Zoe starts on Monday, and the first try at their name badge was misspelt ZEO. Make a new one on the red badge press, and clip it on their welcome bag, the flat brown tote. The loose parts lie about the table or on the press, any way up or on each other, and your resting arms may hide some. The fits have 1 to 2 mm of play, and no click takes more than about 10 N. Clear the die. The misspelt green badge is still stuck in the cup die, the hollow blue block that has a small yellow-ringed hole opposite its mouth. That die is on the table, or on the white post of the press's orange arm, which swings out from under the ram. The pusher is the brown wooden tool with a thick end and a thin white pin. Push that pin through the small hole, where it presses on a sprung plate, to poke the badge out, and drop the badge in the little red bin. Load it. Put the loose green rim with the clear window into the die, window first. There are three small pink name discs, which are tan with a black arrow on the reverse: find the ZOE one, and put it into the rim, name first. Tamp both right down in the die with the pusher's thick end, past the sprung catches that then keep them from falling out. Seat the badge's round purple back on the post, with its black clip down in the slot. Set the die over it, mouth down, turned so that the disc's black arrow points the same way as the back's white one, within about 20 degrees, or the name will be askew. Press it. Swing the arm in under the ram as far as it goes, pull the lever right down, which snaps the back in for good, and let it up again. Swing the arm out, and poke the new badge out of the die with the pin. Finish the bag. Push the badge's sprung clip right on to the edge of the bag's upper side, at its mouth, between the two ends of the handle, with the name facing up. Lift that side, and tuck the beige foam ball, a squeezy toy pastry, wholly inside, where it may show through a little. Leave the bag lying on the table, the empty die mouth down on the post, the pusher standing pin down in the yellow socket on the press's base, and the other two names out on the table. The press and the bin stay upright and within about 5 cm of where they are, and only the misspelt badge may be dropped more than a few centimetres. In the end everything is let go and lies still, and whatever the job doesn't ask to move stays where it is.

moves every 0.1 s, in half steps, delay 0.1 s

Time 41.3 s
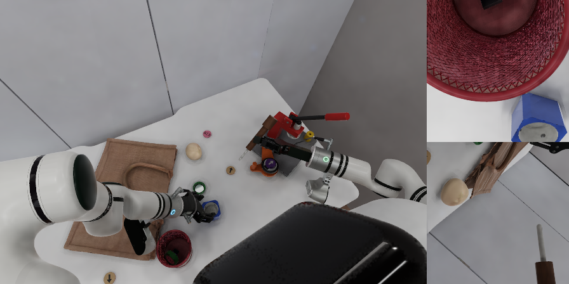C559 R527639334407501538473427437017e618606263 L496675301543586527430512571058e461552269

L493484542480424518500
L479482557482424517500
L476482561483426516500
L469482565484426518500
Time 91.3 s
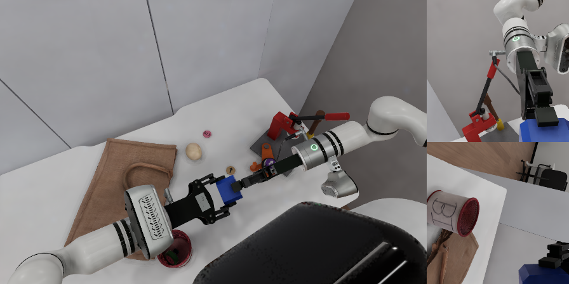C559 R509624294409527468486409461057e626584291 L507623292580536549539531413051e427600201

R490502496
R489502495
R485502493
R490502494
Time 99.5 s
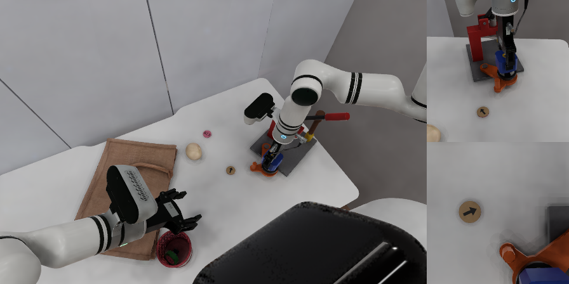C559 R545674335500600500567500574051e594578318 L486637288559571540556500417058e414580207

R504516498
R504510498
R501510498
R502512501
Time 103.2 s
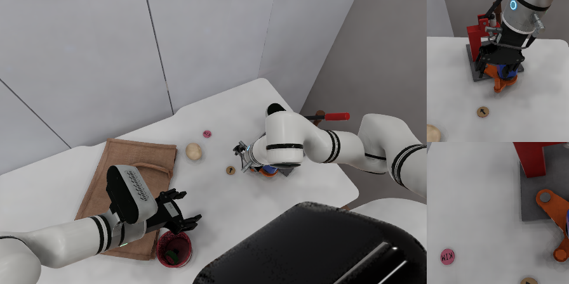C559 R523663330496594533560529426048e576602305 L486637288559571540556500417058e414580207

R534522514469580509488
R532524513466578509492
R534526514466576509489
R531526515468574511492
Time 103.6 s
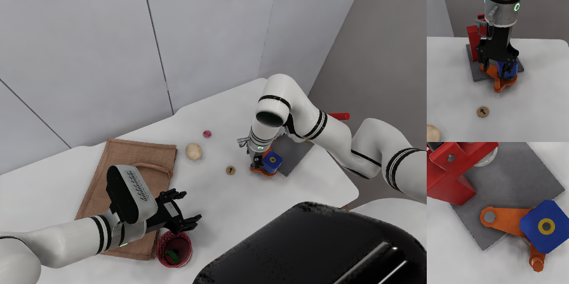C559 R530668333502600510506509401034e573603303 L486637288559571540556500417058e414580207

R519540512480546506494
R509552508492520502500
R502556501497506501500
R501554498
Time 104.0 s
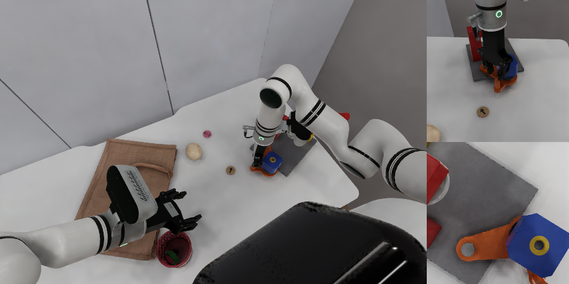C559 R533678335500600500484500401029e572604303 L486637288559571540556500417058e414580207

R499536497
R499520497e508498503
R500508500e507496507
R502500504
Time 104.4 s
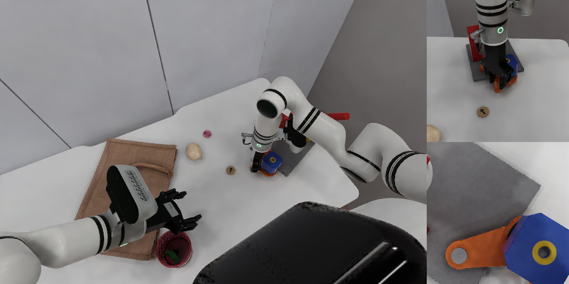C559 R532683334500600500485500401029e573605302 L486637288559571540556500417058e414580207

R501498503
hold
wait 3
R501498503500500500480
R501498503500500500480
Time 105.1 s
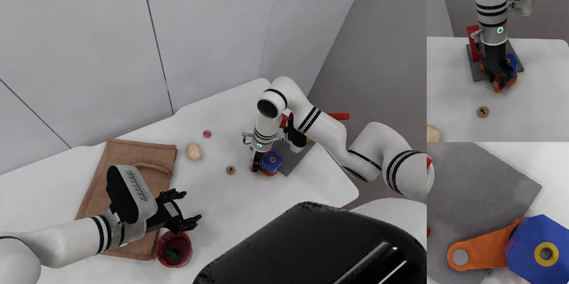C559 R533683335500600500484500401021e573604302 L486637288559571540556500417058e414580207

R499500502500500500488
hold
R506500499499492497500
R512500496500484496500
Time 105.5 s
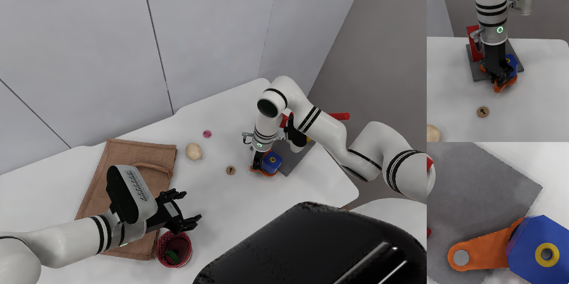C559 R533683334501600500488500401014e573604303 L486637288559571540556500417058e414580207

R525500490500470488504
R536500484500458481500
R542500486501454479500
R544498490504454479500
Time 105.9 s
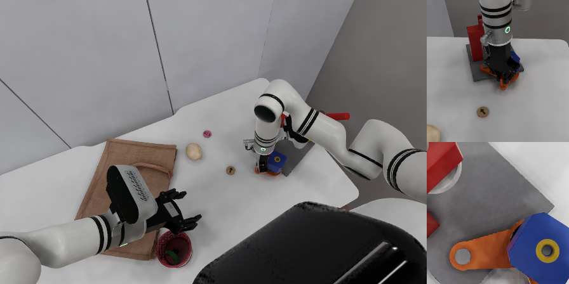C559 R540683332513599503519500402014e574604303 L486637288559571540556500417058e414580207

R544498494505454480500
R544500497507454481500
R544500501509456482500
R545500504509456482500
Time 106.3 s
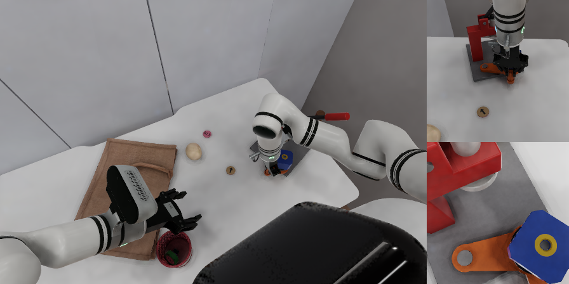C559 R547683331523597512547500412014e577604303 L486637288559571540556500417058e414580207

R544500509512456481500
R544500513515458483500
R542500516516458486500
R541498518515458488500
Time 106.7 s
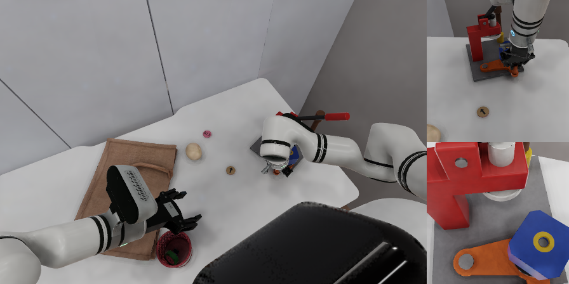C559 R555683333527592529573500432014e584604302 L486637288559571540556500417058e414580207

R538498521515458488500
R536498522516458489500
R534498526517458492500
R531498529517458492500
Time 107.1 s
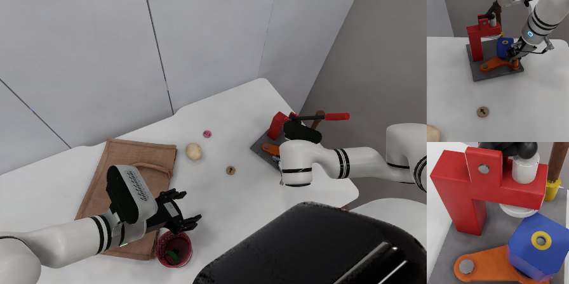C559 R561683337522585547591500458014e595602301 L486637288559571540556500417058e414580207

R528498531518458494500
R526498530519460495500
R523498531518460497500e566476477
R520498532517460496500
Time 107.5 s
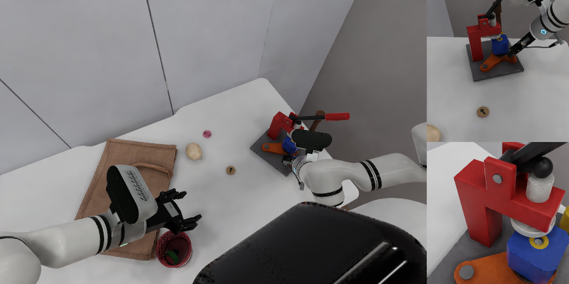C559 R567682344506577564600500491014e607598299 L486637288559571540556500417058e414580207

R513500517510476499500
R507500507503494499500
R503500502
hold
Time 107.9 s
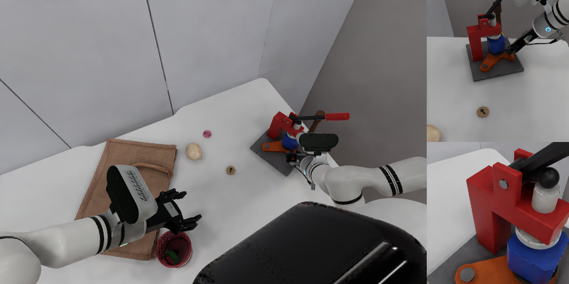C559 R567682346502575566600500498014e612595297 L486637288559571540556500417058e414580207

hold
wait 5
R505500503503496499500
R506500506504490500500
R505500508503490499500
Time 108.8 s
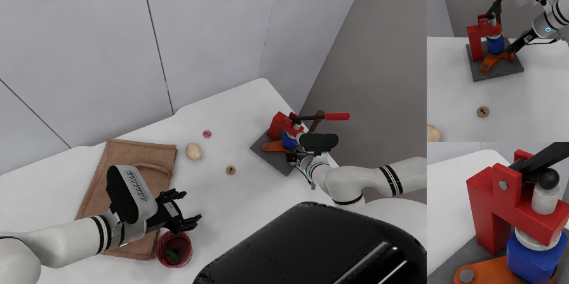C559 R568682346500574568600500500014e613595296 L486637288559571540556500417058e414580207

R505500508503490499500e520496482
R505500508502490501500e523498479
R500500500500500500500
R500500500500500500500
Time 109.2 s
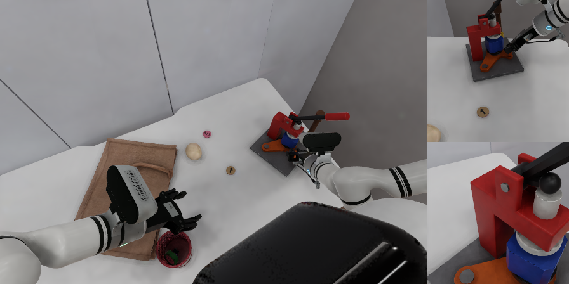C559 R568682348497573568600500505014e616594294 L486637288559571540556500417058e414580207

R497500501
hold
hold
hold
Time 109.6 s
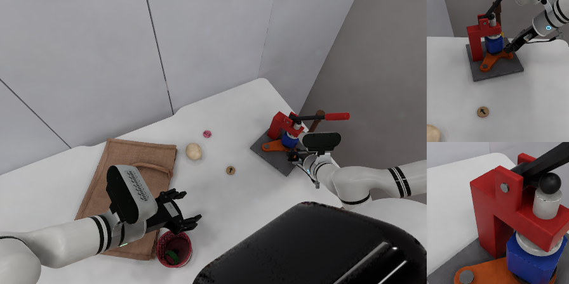C559 R568682348497573568600500505014e616594294 L486637288559571540556500417058e414580207

R497500501500498500515
R497500501500498500515
R496500500500498500511
R496500500
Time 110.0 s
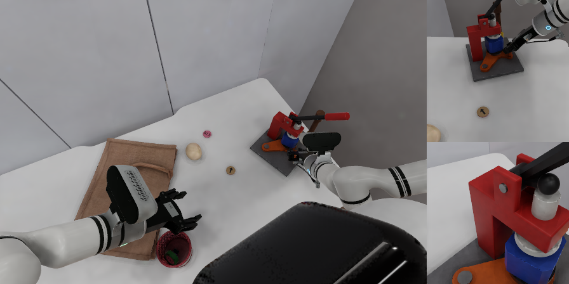C559 R568682348497573568600499505028e616594294 L486637288559571540556500417058e414580207

hold
hold
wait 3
R501484484499512502500
R503468469499524502500
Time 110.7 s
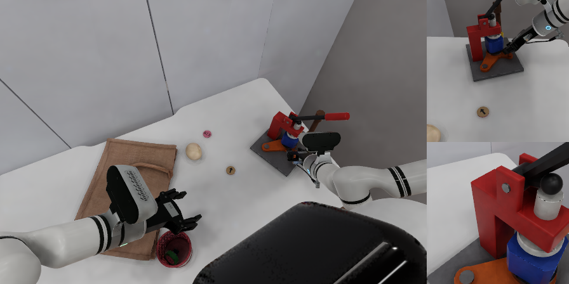C559 R569680347501573569600499500028e615594295 L486637288559571540556500417058e414580207

R502440466484532507500
R508418472469538509500
R507390497465534511500e499448551
R506388501461532514500e502432553
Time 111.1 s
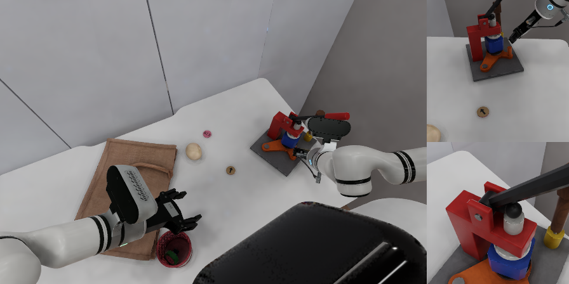C559 R570666341511585551597502477028e614590300 L486637288559571540556500417058e414580207

R505388503463534515495
R501388506465534514495
R494390506468536513486
R486392503470538514489
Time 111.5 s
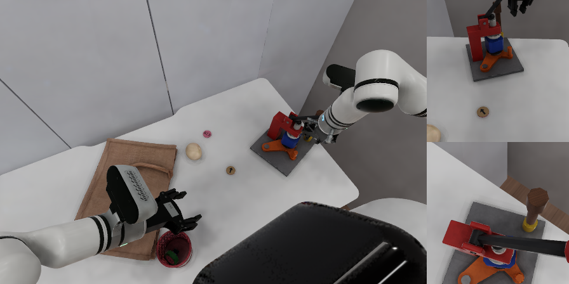C559 R570644340510597522588502452020e612576310 L486637288559571540556500417058e414580207

R481396505471538517487
R484400507472536515492
R512428531480524509491e496424514
R535454554490514505500e508432503
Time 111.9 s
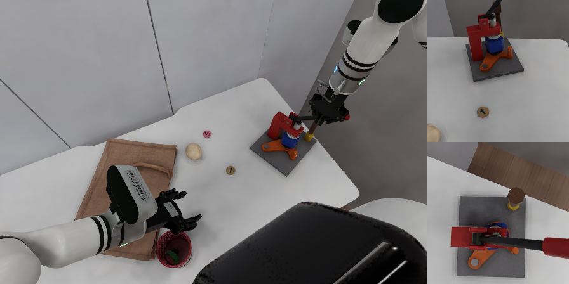C559 R567626341502600501576499435000e608564315 L486637288559571540556500417058e414580207

R550484548496512502500
R544508525499506502500
R534520502
R521520492
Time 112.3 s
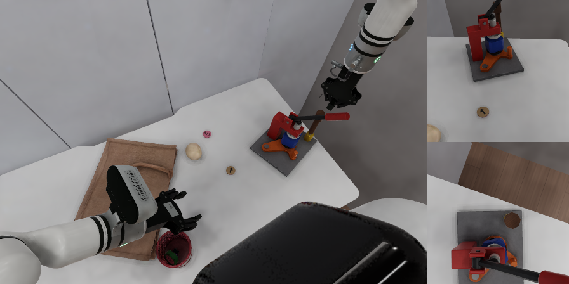C559 R576625348501600499573499431000e611558314 L486637288559571540556500417058e414580207

R510512492e516494489
R503504495e509490494
hold
hold
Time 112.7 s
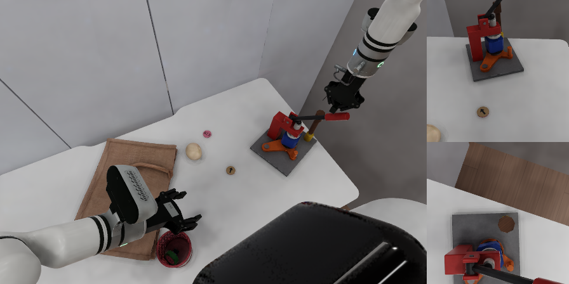C559 R577626347501600500573499431000e613558313 L486637288559571540556500417058e414580207

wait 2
R508510491
R517520484
R524530477
R529536473
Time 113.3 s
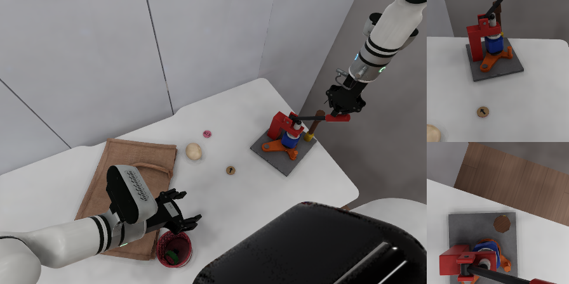C559 R580631344501600500573499431000e617560310 L486637288559571540556500417058e414580207

R527538475
R524534480
R517528484
R509518489
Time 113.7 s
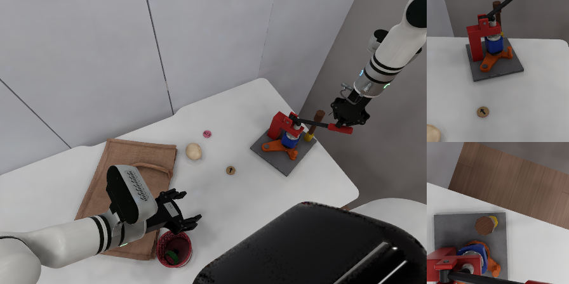C559 R584637341501600500573499431000e621563306 L486637288559571540556500417058e414580207

R507516493
R508516491
R508516491
R508516491
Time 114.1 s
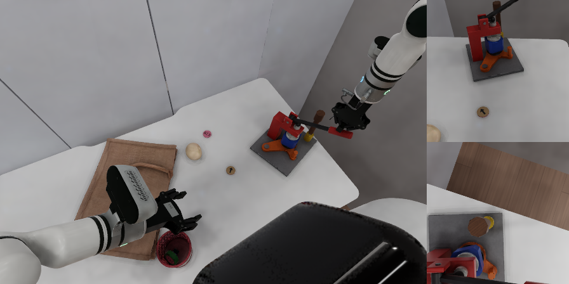C559 R585639340501600500573499431000e622564305 L486637288559571540556500417058e414580207

R508516491
R508516491
R508514491
R507510493
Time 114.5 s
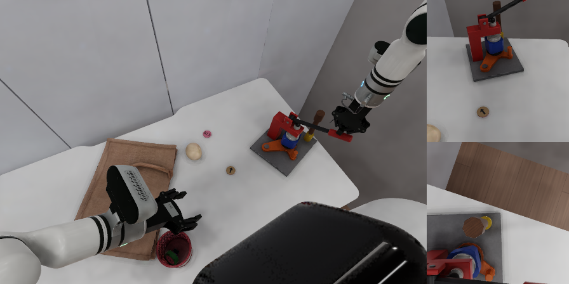C559 R586641339500600500573500431000e623565303 L486637288559571540556500417058e414580207

R504506493
R503504495
R503504495
R503504495
R503504495
R503502495
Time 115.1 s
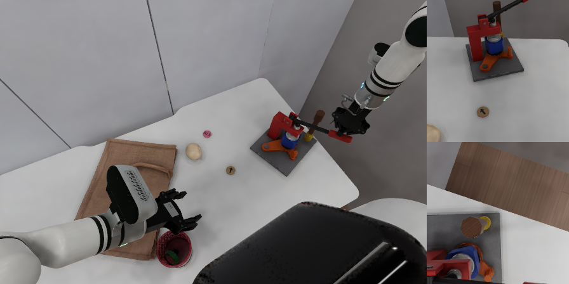C559 R586642339501600500573499431000e624565303 L486637288559571540556500417058e414580207

R502502497
hold
R502504497
R504508498
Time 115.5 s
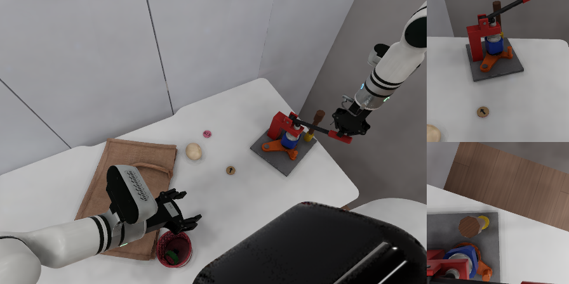C559 R586642338501600499573499431000e624566303 L486637288559571540556500417058e414580207

R504510498
R503510499
R503508499
R500508500
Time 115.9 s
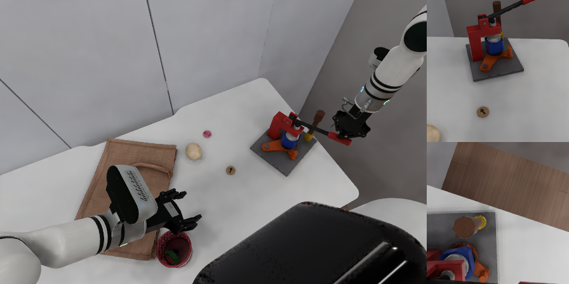C559 R587644338501600499572499431000e624566302 L486637288559571540556500417058e414580207

R500508500
R500506500
R500506500
R500508500
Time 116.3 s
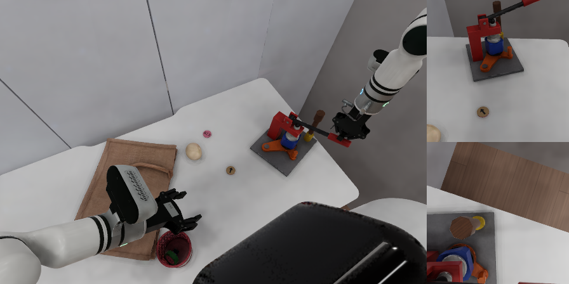C559 R588645337501600499573499431000e624567302 L486637288559571540556500417058e414580207

R500500500
hold
R500498500
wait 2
R495486504
R492474509
R482454522
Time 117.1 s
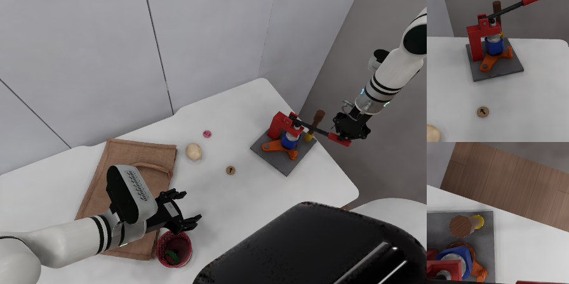C559 R587643337501600498573498431000e623565303 L486637288559571540556500417058e414580207

R477444530
R469440535
R466442536
R461446540
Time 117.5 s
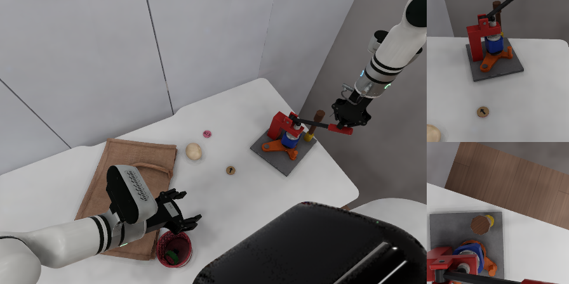C559 R582631343502600498572498431000e617560309 L486637288559571540556500417058e414580207

R459446543
R449452525
R442458506
R439492474506492499514
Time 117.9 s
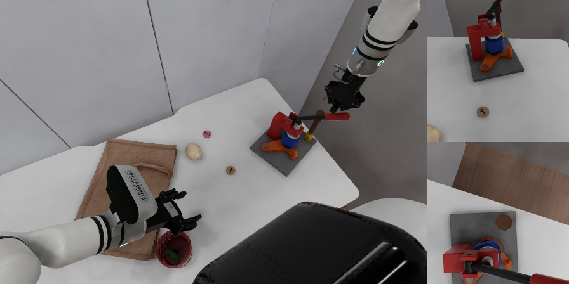C559 R574624346502600498572497431000e612558314 L486637288559571540556500417058e414580207

R439520450511488497506
R462562462526468492507e515522491
R487590487540454489500e526534481
R498604492543450487509
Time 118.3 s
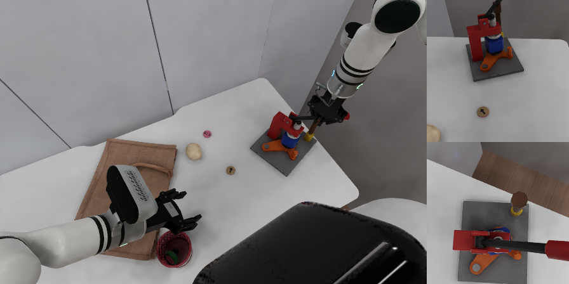C559 R568637341509597522585504448009e612565313 L486637288559571540556500417058e414580207

R495608490543448487507
R489610484542448486511
R487610480541448488507
R485610479537450490511
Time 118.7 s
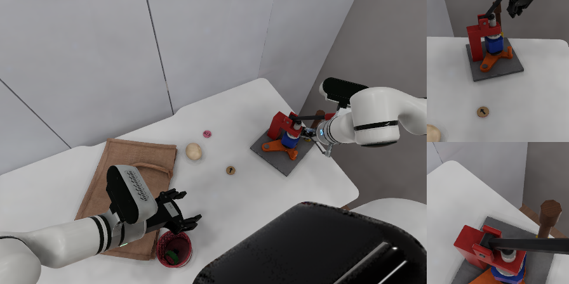C559 R569656342507584553598504479020e615578306 L486637288559571540556500417058e414580207

R493612481536454487507
R497596498521474492505
R498578515507490497500e502540459
R497550536504496500500e500526474
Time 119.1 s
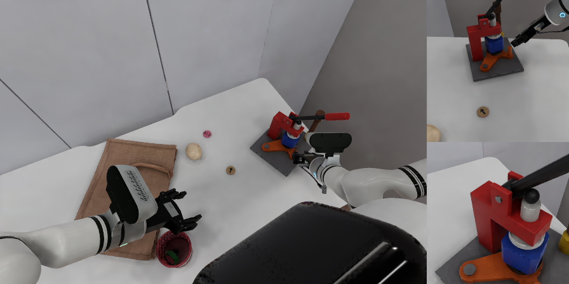C559 R568677343499573568600500502027e616593295 L486637288559571540556500417058e414580207

R501546529
R497526524
R494510517
R491502511
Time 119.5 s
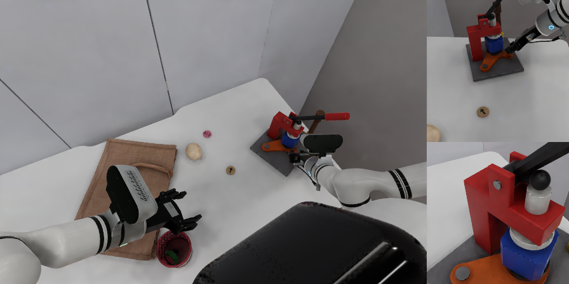C559 R569682346499573568600499502027e616595293 L486637288559571540556500417058e414580207

R493500507
R492498505e501504494
R494496506
R496498502
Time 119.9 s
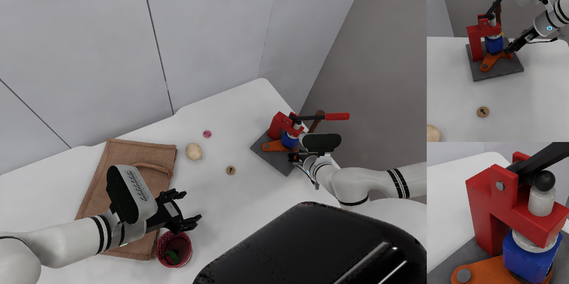C559 R569682347499573568600500502027e616595293 L486637288559571540556500417058e414580207

R494498501
R496498502
R496498502
R498498503
hold
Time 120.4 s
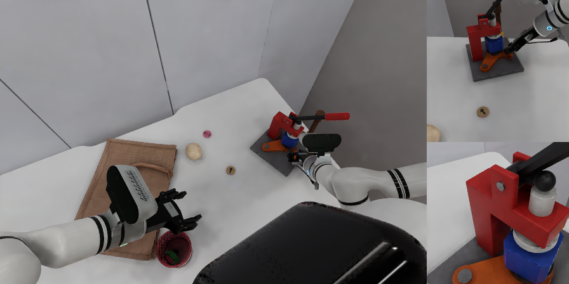C559 R568682347499573568600500502027e616596293 L486637288559571540556500417058e414580207

hold
R500500500501500498482
R500500500501500498482
R500500500500500500488
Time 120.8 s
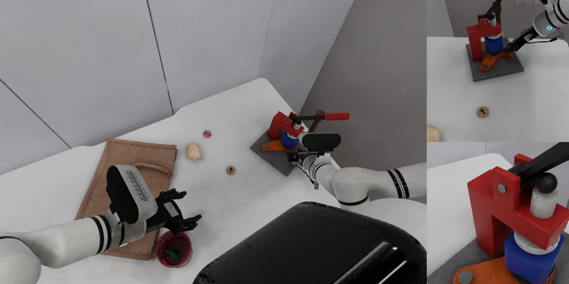C559 R568682347499573568600500502014e616596293 L486637288559571540556500417058e414580207

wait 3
R500500500500500500504
hold
R498500496497506501500
R496500491494512501500
R491502480490524501500
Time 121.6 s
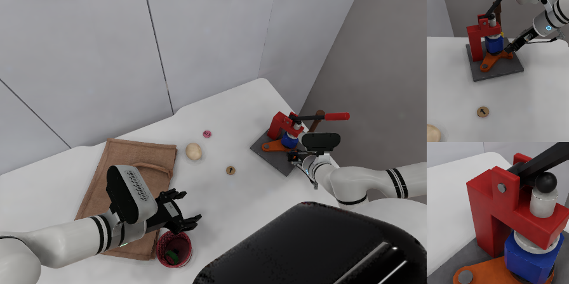C559 R568682346503575566600500496014e612598293 L486637288559571540556500417058e414580207

R486502473486532500500
R481502470483538501500
R477502469483538504500
R474502470482538506500
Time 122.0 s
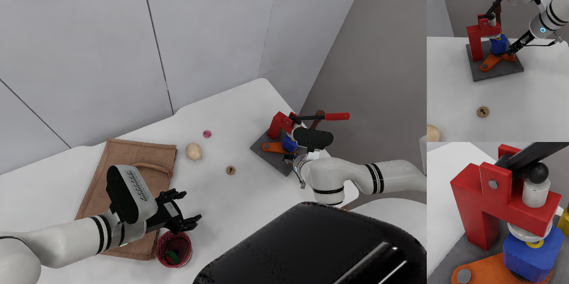C559 R565682340518582554595500469014e602604295 L486637288559571540556500417058e414580207

R471502470482538506500
R469502474484540507500e435528495
R466502474485540509500e436524493
R464502475485540512500
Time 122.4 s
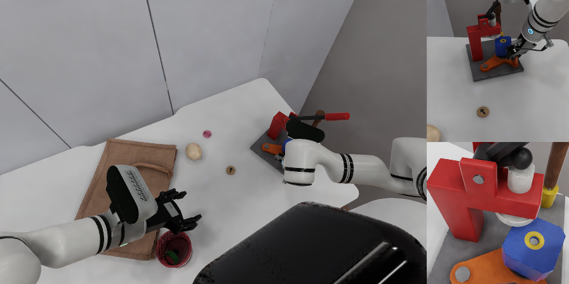C559 R561682336526588540584500445014e591608296 L486637288559571540556500417058e414580207

R460502477485538512500
R459502482485538512500
R458502484487540513500
R456502487489540514500
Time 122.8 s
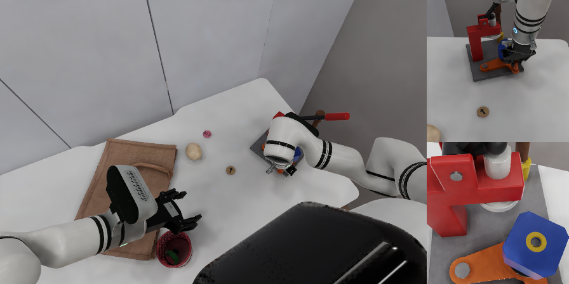C559 R554682332528593523563500422014e581609297 L486637288559571540556500417058e414580207

R454502490489540517500
R454502495489540517500
R456502499491540518500
R456502503494542517500
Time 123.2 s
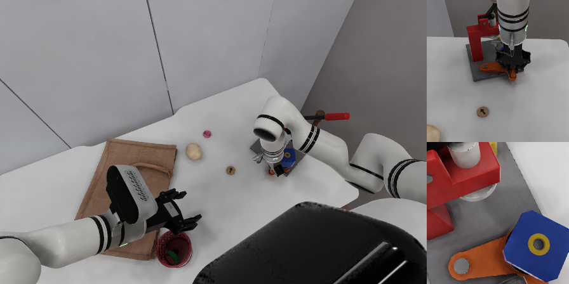C559 R546682331521597508536500407014e574608298 L486637288559571540556500417058e414580207

R456500506496542518500e489488514
R457500509497542520500e496488514
R462500512497542520500
R464500516498542518500
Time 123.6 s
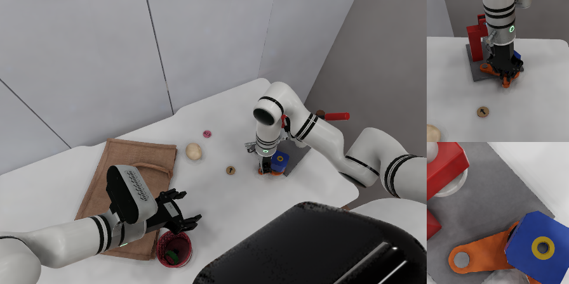C559 R537682332508600500505500400014e572606300 L486637288559571540556500417058e414580207

R463500517500542519500
R478500512501524510500
R493502503501506503500
hold
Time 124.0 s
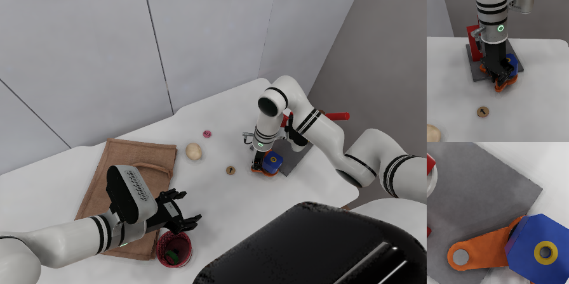C559 R533682335500600499486499401014e571606300 L486637288559571540556500417058e414580208

hold
hold
R500502500500500500515 L512502515498494499500
R500500500500500500515 L524504529496488500500
R501500498500500500511 L553510552498484499500
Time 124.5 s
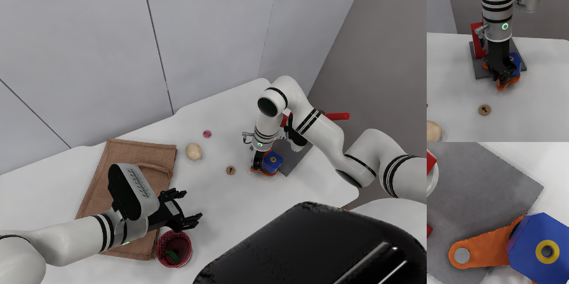C559 R533682335500600500486500401026e571606300 L488638290557572541561497421058e415581212

R502500497 L572518570498478499500
R502484497 L584530569500484500500
R501466498e510486518 L588540564502488501500
R506434509500502500500e512476531 L588550555500490500500
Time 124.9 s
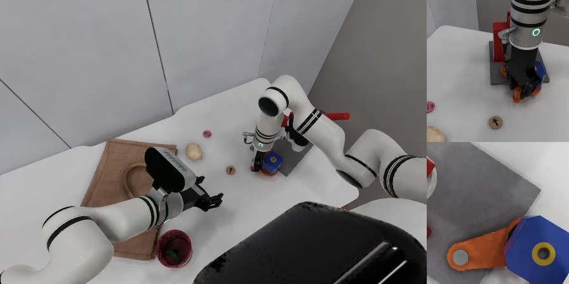C559 R533678334500600499485499401028e572604302 L503647305549573548574495432058e425590228

R516412519501504498500 L595548552502492501500
R529404532501510498500 L595550545
R541404537498514499500 L598552539504500500500
R547402541498516499500 L594558535507500500500e587546526
